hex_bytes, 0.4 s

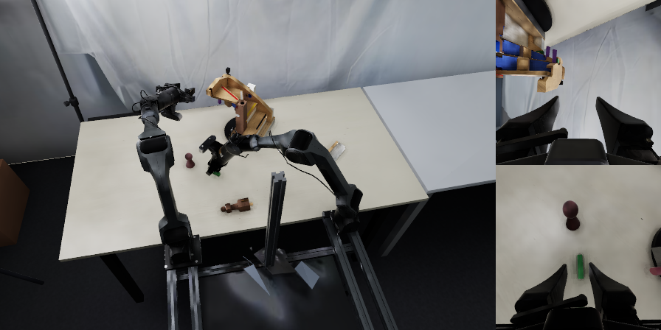R -137 1085 873, -44 86 26, 50 0 86, 37. L -247 878 1095, 42 32 85, -90 3 43, 60. Camera 1146, 0 78 63, 100 0 0

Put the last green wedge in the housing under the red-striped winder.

7F6803850800800800A0380080080080080080063A
